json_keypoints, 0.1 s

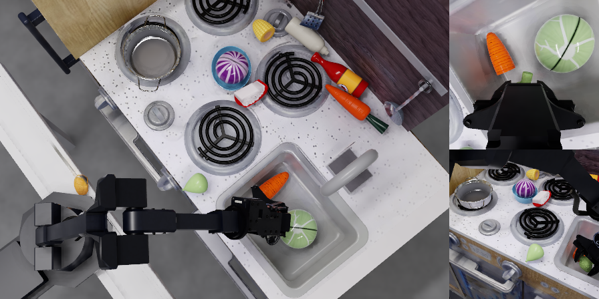R 292 -166 -24, 5 14 -99, -36 -92 -15, 36. Camera 191 -192 1027, 11 14 -98, 79 -61 0
{"arm": {"points": [285.6, -183.2, 94.9, 301.7, -140.6, -19.6, 281.7, -192.1, -27.9]}}

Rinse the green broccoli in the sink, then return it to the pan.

{"arm": {"points": [287.1, -181.8, 106.4, 295.1, -155.4, -10.8, 287.9, -173.8, -13.8]}}
